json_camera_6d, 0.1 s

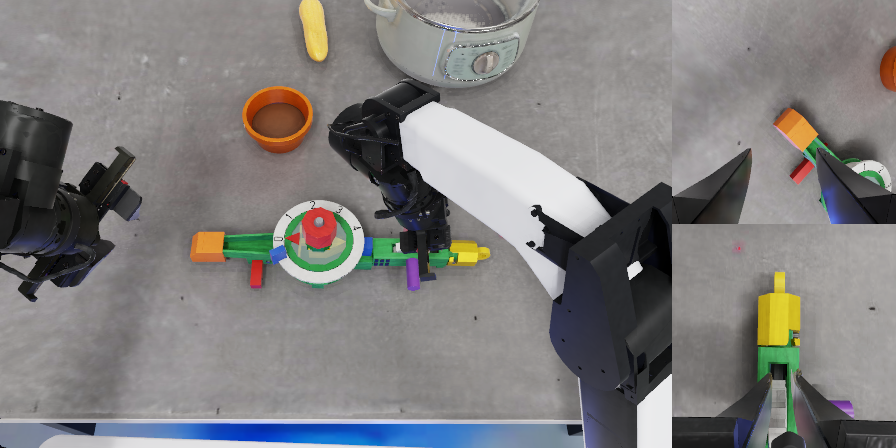R 125 21 715, 36 44 82, -2 89 -46, 11. L -234 6 606, 13 6 99, 61 -79 -3, 40. Camera 706, 2 -46 -89
{"right": {"position": [0.125, 0.021, 0.715], "rotation": [0.933, -0.153, -0.325, -0.016, 0.886, -0.464], "gripper": 0.011}, "left": {"position": [-0.234, 0.006, 0.606], "rotation": [-0.781, -0.608, 0.143, 0.611, -0.791, -0.030], "gripper": 0.040}}

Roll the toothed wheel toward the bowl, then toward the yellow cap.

{"right": {"position": [0.102, 0.017, 0.711], "rotation": [0.933, -0.153, -0.325, -0.017, 0.886, -0.463], "gripper": 0.010}, "left": {"position": [-0.234, 0.006, 0.606], "rotation": [-0.781, -0.608, 0.143, 0.611, -0.791, -0.031], "gripper": 0.041}}
